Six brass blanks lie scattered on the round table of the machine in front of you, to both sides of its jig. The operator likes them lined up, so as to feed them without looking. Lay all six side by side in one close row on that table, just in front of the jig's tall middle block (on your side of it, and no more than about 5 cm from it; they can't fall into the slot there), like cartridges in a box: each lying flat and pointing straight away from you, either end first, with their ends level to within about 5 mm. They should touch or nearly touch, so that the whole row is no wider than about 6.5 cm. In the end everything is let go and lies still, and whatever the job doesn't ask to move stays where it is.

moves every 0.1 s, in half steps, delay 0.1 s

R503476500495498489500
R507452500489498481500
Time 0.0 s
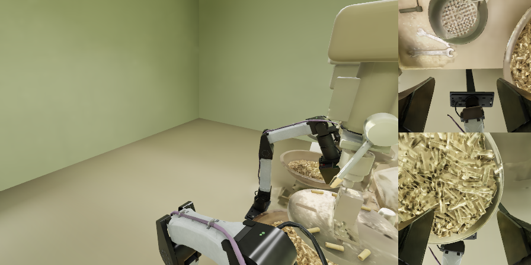C521 R536622273536589471439499421087 L644622422540588472442500419087

R507420502479498468500
R506390505470498460500
R508380521464496454460
R512378533463494453460
R523392555466488453462
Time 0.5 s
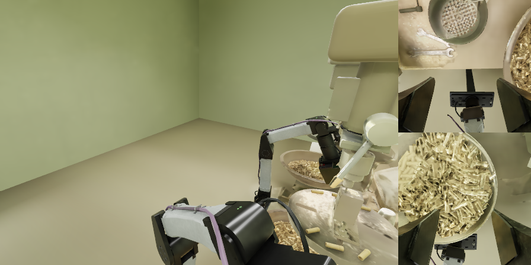C521 R537610274549578462439499420061 L644622422540588472442500419087

R537398567470484452486
R550402578471484450492
R554410577474488447500
R554414574477492445500
R551408567481498440500
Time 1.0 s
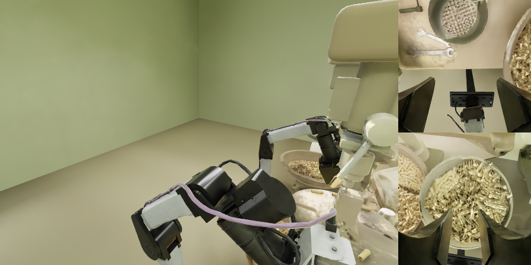C521 R544594291574555461453499412035 L644622422540588472442500419087

R545418561485498446500
R538428559491496454500
R532440554496496461500
R530444555497494462500
R529442556497490462500
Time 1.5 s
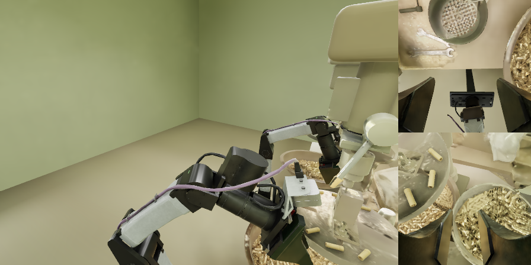C521 R553585310589534470468502405035 L644622422540588472442500419087

R526438555498490460500
R530434555499490458500
R533438552502488462500
R532440544501490464500
R529444536502492469500
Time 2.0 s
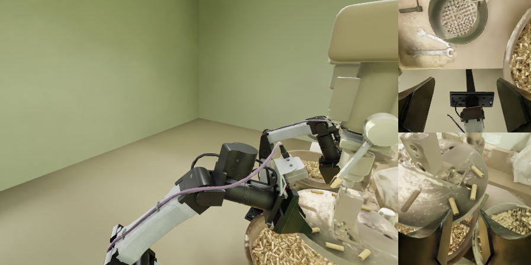C521 R559580324597519484483504402035 L644622422540588472442500419087

R519454523499496476500
R517472513499498486500
R516490505498500494500
R516502505
R514504505499498498500
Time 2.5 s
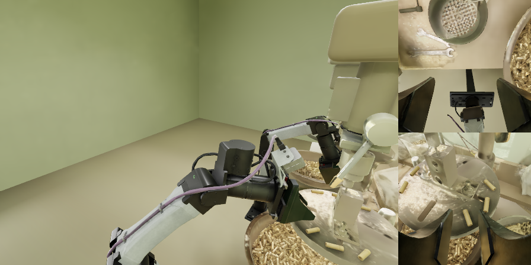C521 R562576328599512488487506401035 L644622422540588472442500419087

R515506507497498500500
R513502508497496500500
R514504509498496501500
R513506508498496501500
R509504508
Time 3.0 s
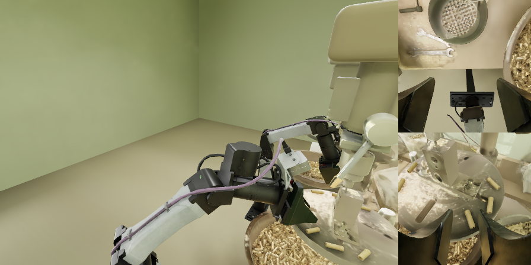C521 R565579330598516489488504401035 L644622422540588472442500419087

R504498505
R500494503
R501494502
R500494503
R500494503
R501494502
R500492500
R500492500
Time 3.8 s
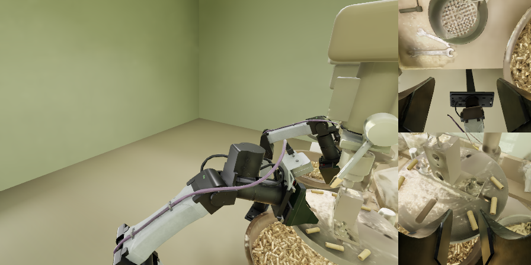C521 R566581330598517490489503401035 L644622422540588472442500419087

R500492500
R500492500
R497494500
R497494500
R496496498
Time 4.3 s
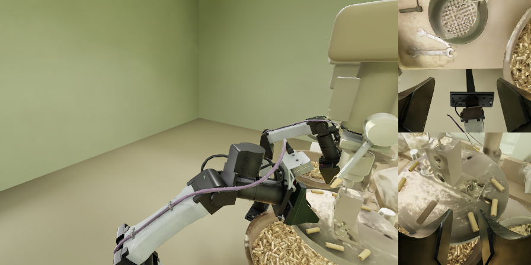C521 R566580331598516490489503401035 L644622422540588472442500419087

R497498500
R497498500
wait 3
R502506496500500503500
R504510495
R505516494499502506500
R507522492498504507500
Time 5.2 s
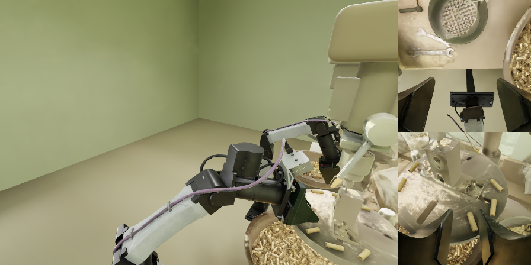C521 R566580330598515490489504401035 L644622422540588472442500419087

R507522490498504507500
R509526489498504507500
R508524487498506507500
R507522490498504507500
R506520491498504507500
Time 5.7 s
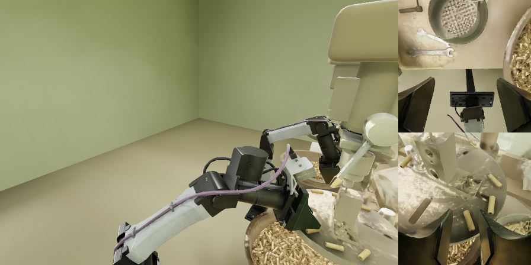C521 R567583329598519488487502401035 L644622422540588472442500419087

R507524492498504507500
R506524495498502507500
R505524496498502507500
R504520495499502506500
R502520496499502506500
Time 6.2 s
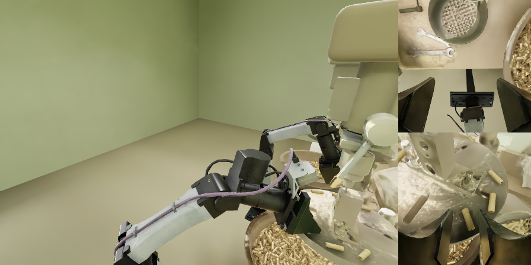C521 R568587328597521487487501401035 L644622422540588472442500419087

R501520494
R501518494499502506500
R499516496
R499514496
R500518497499502506500
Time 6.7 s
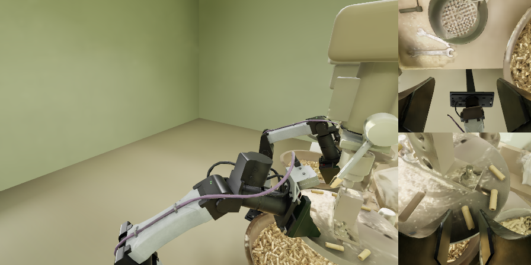C521 R568589328596523487486500401035 L644622422540588472442500419087

R500518497
R500522497498502507500
R500522497498502507500
R500522497499502508500
R501522494499502508500
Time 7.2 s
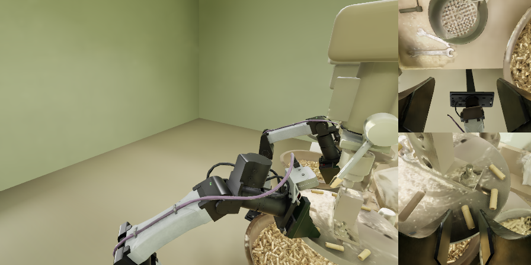C521 R568590328597523487486500401035 L644622422540588472442500419087

R500522497499502508500
R500522497499502508500
R500522497499502508500
R500522497499502508500
R500500500500500500500
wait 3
R500500500500500500465
R500500500500500500465
R500500500500500500482
R500500500500500500493
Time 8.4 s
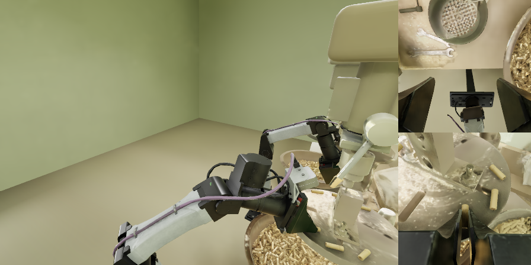C521 R568590328597522487487501401009 L644622422540588472442500419087

R500498500500500500493
R502498499500500500493
R502484499500500497493
R500470500501500494493
R498452491503506488493
R497434482505512484493
R495436476507524482493
R495444474510536483493
R499466481511544487493
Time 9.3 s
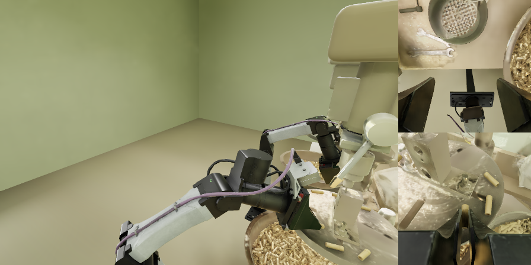C521 R568585327596519482481501402009 L644622422540588472442500419087

R502476493510546490493
R502482496508548491493
R499484496507552492493
R498484501507550492493
R502482506507550492493
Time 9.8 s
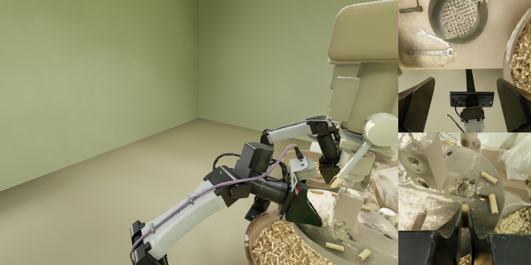C521 R571586330590520462461502408009 L644622422540588472442500419087

R505482511506540491493
R505482514504530492493
R496484505504522492493
R496490501502512496493
R495498496498506501493
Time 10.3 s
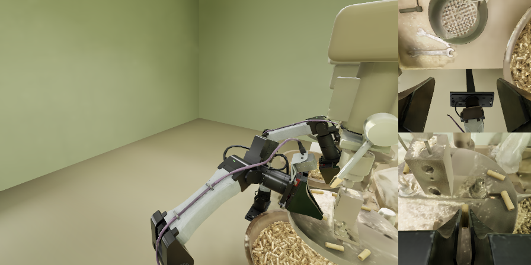C521 R575587334583520448446503416009 L644622422540588472442500419087

R499504498496502505493
R501508502496500508493
R505510504496498508493
R505510506496498508493
R505510506496498505493
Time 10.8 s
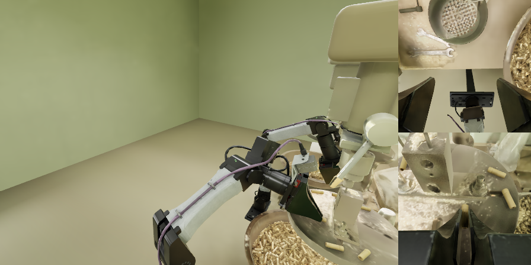C521 R575588334582521447446500416009 L644622422540588472442500419087

R504502505500500503493
R504498505500500500493
R504498505
R502496503
R501496504
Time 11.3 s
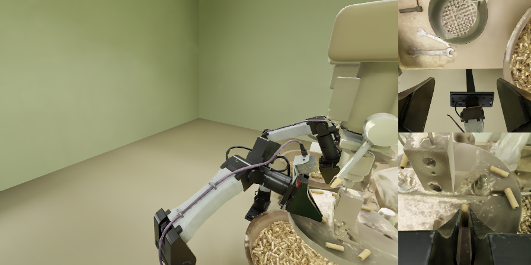C521 R575589335582522447446499416009 L644622422540588472442500419087

R502496503
R502494503
R501494502
R498492501
R497494500
R496494498
R498498497
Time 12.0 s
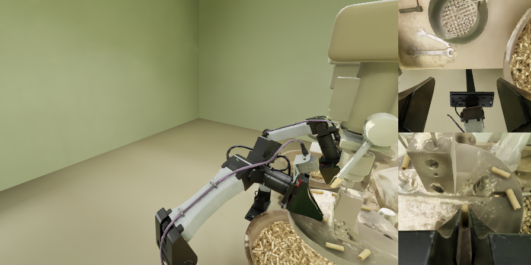C521 R576589335582522447446499416009 L644622422540588472442500419087

hold
hold
R500500500500500500514
R500502500500500500506
R500500500
R500498500
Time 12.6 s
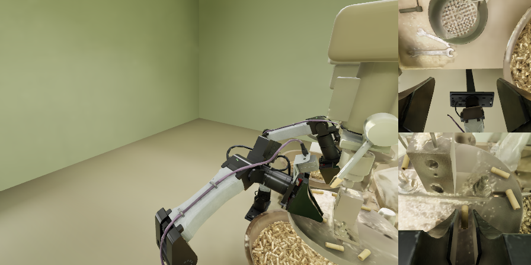C521 R576589335582522447446499416016 L644622422540588472442500419087

R500486503502500496500
R498476504505498494500
R500456507509496486500
R503444510511492482500
R507450510509486479515
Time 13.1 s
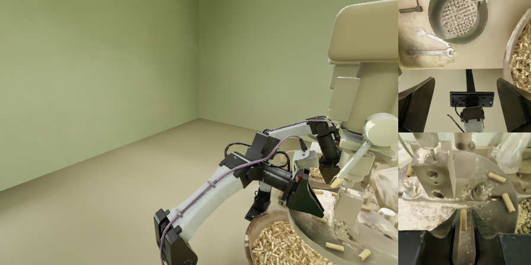C521 R575584335583520448446504416015 L644622422540588472442500419087

R513458508506482478515
R510466493501478477510
R502468476496476478500
R494472458491476477500
R489472451488474477500
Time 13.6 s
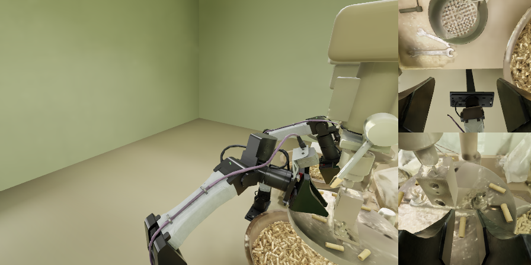C521 R575580332588513455454509412029 L644622422540588472442500419087

R487484452487478482500
R492488462489484485500
R497496475490486490500
R502502486491488492500
R504508492495492496500
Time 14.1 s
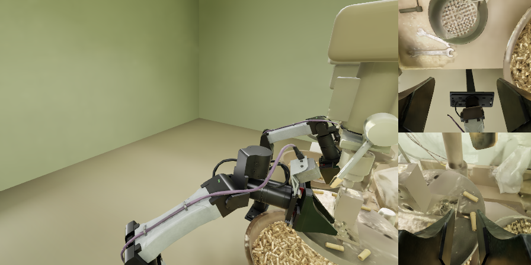C521 R571580320591506458458506409029 L644622422540588472442500419087

R503508498496496498500
R502510499499498498500
R500514497497500500500
R500518497498502501500
R498518494498502501500
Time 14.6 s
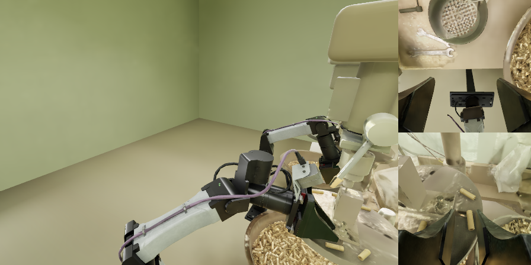C521 R571583319591508459458504409029 L644622422540588472442500419087

R497518492500504503500
R496518491
R496514491
R497512492
R497512492
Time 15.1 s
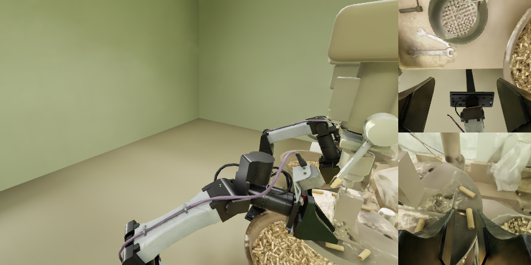C521 R571584319591509458458503409029 L644622422540588472442500419087

R497512492
R497512492
R498508494
R498500497
R498494497
R499494498
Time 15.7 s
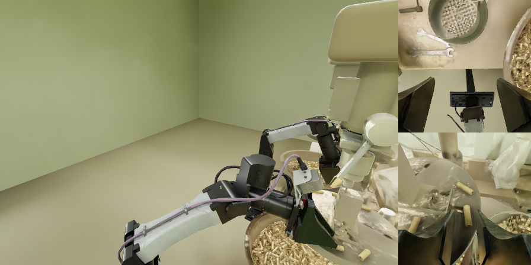C521 R571586318590510457457502410029 L644622422540588472442500419087

R500496500
R501496502
R504496502
R504494502
R502494503
R501496502
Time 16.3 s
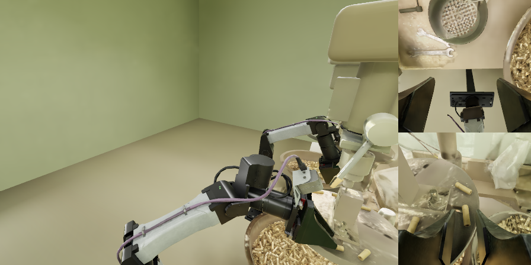C521 R571586318590510457457502410029 L644622422540588472442500419087

hold
hold
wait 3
R502504499498502501500
R502506493
R502512493500502503500
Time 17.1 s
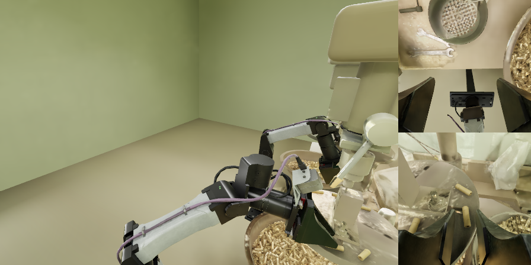C521 R571586317590509457456503410029 L644622422540588472442500419087

R502516496
R500518497499500506500
R500518500
R500512500
R499510498
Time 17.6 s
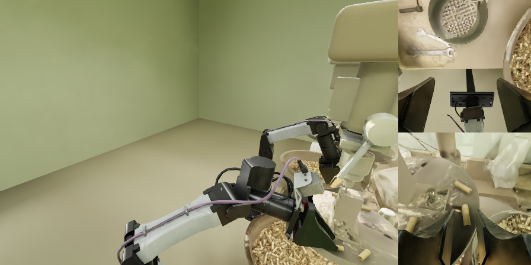C521 R571588317589510456456501410029 L644622422540588472442500419087

R499504498
hold
hold
hold
hold
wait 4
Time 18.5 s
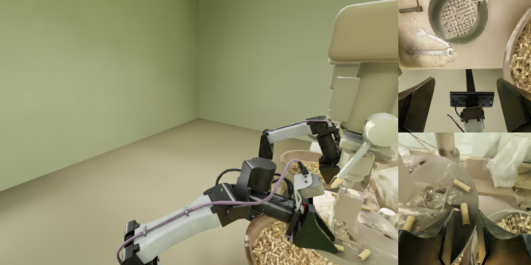C521 R571589317589511456455501411029 L644622422540588472442500419087

hold
R500504503500500503500
R501504502
R501504502500500503471
R501504502500500503471
R501504502500500503486
R500504503498498504493
R502504503498498504493
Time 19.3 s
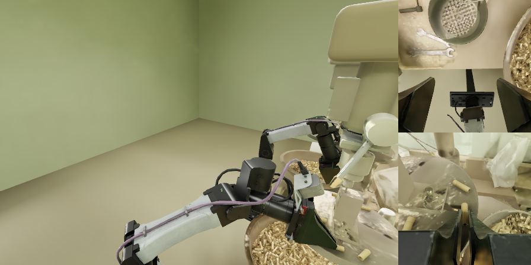C521 R571589317589510455455502411009 L644622422540588472442500419087

R502502503497498502493
R502488503499500498493
R501474502499500496493
R494460492502506493493
R484446482505512489493
R468452486505520486493
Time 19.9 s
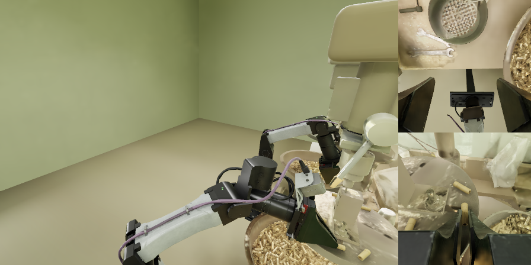C521 R571587317589510455455502411009 L644622422540588472442500419087

R455466493506528488493
R472478526509526489493
R486472545513526483493
R496472535513524483493
R511482539511522487493
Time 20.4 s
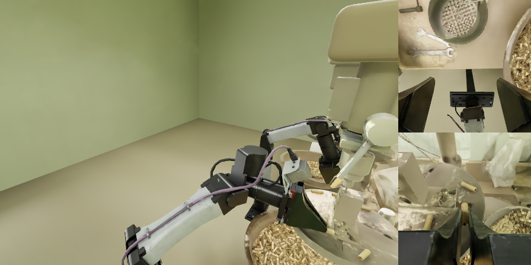C521 R569583324586508450449506414009 L644622422540588472442500419087

R520482540509518489493
R529478556509512489493
R520480540509510489493
R516484535507508492493
R512484531505506494493
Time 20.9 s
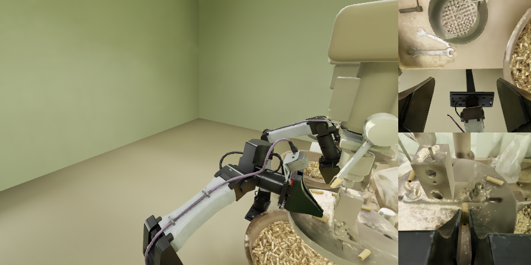C521 R574585335584509447446506416009 L644622422540588472442500419087

R515486534504504495493
R509494526
R507506512495504504493
R501508502495504506493
R499508496493504508493
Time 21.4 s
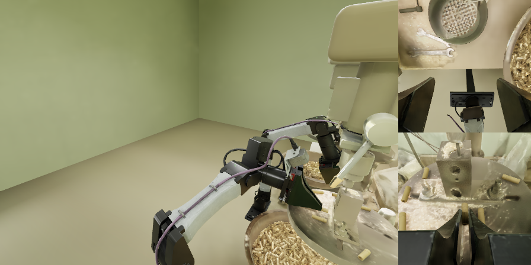C521 R578585341585509448447506415009 L644622422540588472442500419087

R499512496492502509493
R502514496492502509493
R500512497493500508493
R499514496493502508493
R500516493493502508493
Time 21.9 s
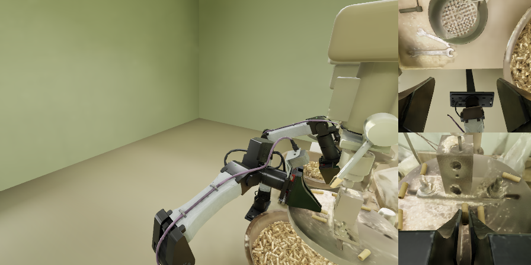C521 R578587341584510447447503415009 L644622422540588472442500419087

R500514493495502506493
R499510496495502504493
R501510494
R501510494
R501510494
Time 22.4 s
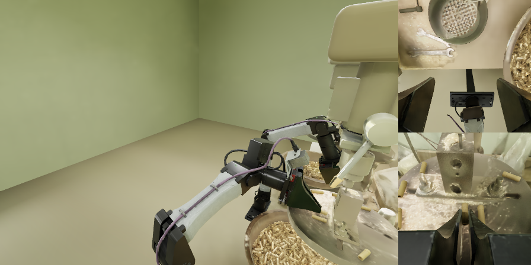C521 R578587341584511448447502415009 L644622422540588472442500419087

R501508494
R499508496
R499502496
R499500496
R499500496
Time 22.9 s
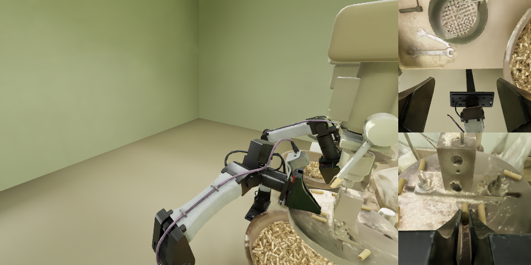C521 R578589341584511447447500415009 L644622422540588472442500419087

R499500496
R499500496
R498500497
R498500497
R498500497
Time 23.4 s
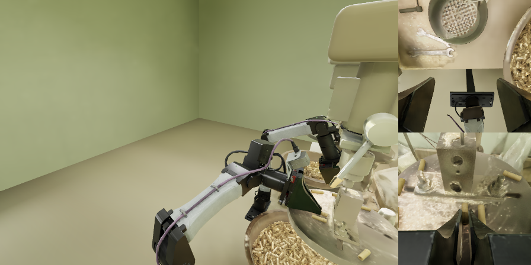C521 R578589341584511447447500415009 L644622422540588472442500419087

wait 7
R500500500500500500514
R501502502500500500505
R501500502
R500494503
R499482506505498496500
R498472507507496492500
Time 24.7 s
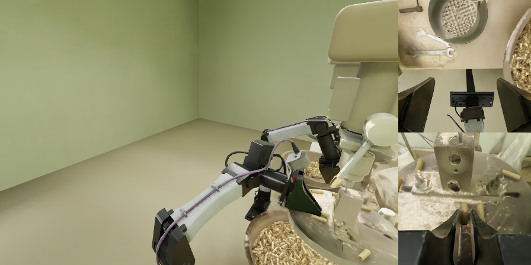C521 R578589340583511446446499416014 L644622422540588472442500419087

R499454513510490490500
R501436519512482486500
R501440522511468487510
R501458522505454494510
R494474512500444497507
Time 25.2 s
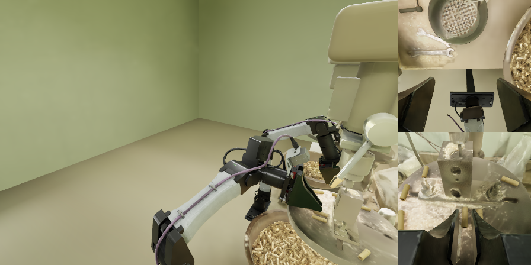C521 R578584340587510451450502413019 L644622422540588472442500419087

R489486505498438501500
R488494507497438502500
R491496511497438502500
R494502519498440504500
R497504522498442504500
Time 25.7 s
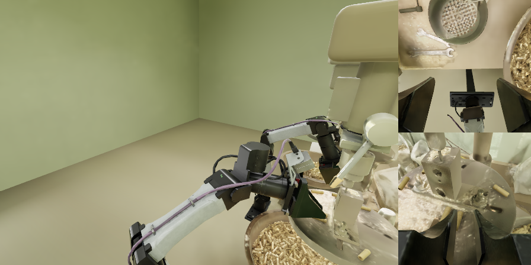C521 R574582333596510473472502404023 L644622422540588472442500419087

R498500524498444501500
R496498525498446501500
R495490526499446498500
R495482526499446496500
R496482525498446494500
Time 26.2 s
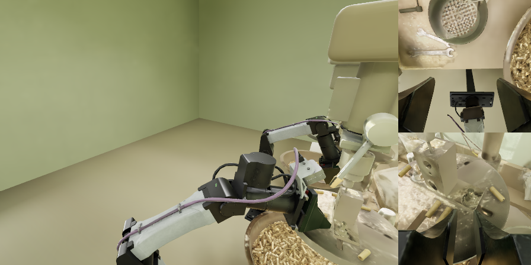C521 R573583328599512492492501400023 L644622422540588472442500419087

R497480527498446494500
R496480528497446492500
R496478528497446492500
R496476525496446491500
R498476524496446491500
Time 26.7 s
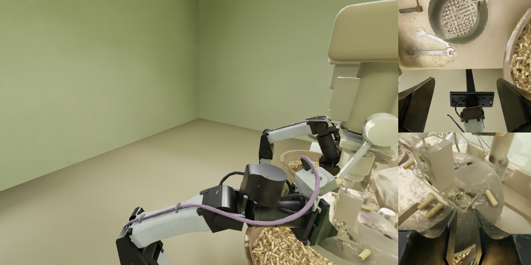C521 R572583323599512510510501401023 L644622422540588472442500419087

R501478522496444491500
R500474520495442489500
R497474517495440489500
R495472516495438489500
R503474510494440492500
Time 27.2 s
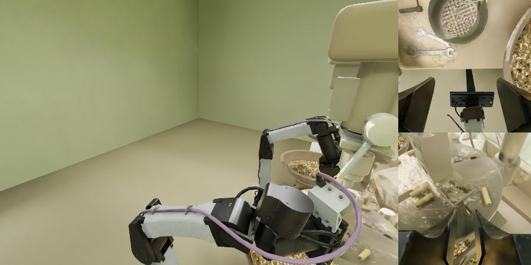C521 R573586319595514528528503404023 L644622422540588472442500419087

R508482504495440494500
R519486506494448495500
R521490512495458496500
R520486520494466495500
R516482518495472494500
